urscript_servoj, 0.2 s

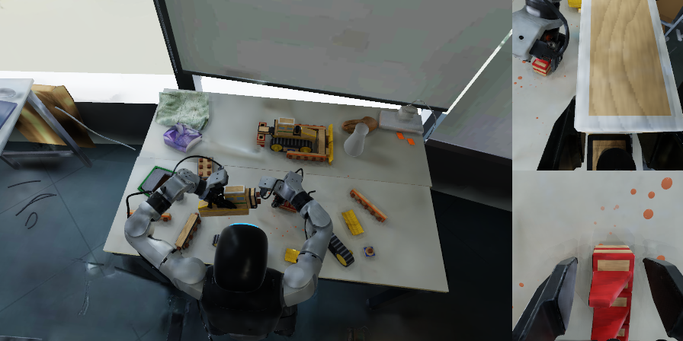R joints -82 -35 71 29 23 51 65, 357 -84 33, 6 25 -97, 96 -27 -1, 50. L joints -90 78 -71 -4 -81 33 -64, 261 57 200, -11 -85 -51, -96 -3 26, 31. Camera -153 -39 1107, 51 3 -86, 7 -100 0
servoj([-1.4396, -0.6180, 1.2400, 0.5077, 0.3992, 0.8950, 1.1384]) # right
rq_move(99) # right
servoj([-1.5704, 1.3587, -1.2345, -0.0627, -1.4070, 0.5823, -1.1169]) # left
rq_move(158) # left

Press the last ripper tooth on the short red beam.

servoj([-1.4393, -0.6279, 1.2374, 0.4977, 0.3978, 0.8960, 1.1325]) # right
rq_move(96) # right
rq_move(255) # left
